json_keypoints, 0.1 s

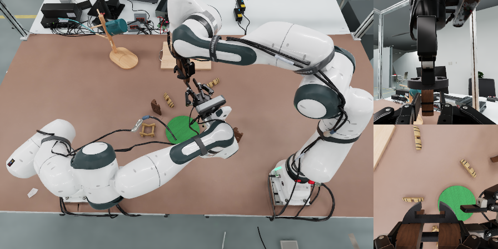R 360 5 367, 1 0 -100, -86 -52 -1, 83. L 310 -29 344, 86 47 17, 48 -88 1, 33. Camera -281 -27 1123, 44 2 -90, 2 -100 -1
{"right": {"points": [359.4, 4.8, 486.6, 404.7, 31.6, 367.0, 316.1, -21.8, 366.2]}, "left": {"points": [205.9, -85.7, 323.6, 322.3, -52.2, 344.6, 297.0, -5.8, 344.2]}}

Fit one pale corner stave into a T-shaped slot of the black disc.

{"right": {"points": [358.2, 4.0, 486.7, 386.5, 20.1, 366.9, 331.7, -12.6, 366.5]}, "left": {"points": [177.0, -99.7, 312.6, 292.6, -63.5, 332.7, 266.4, -17.9, 332.6]}}
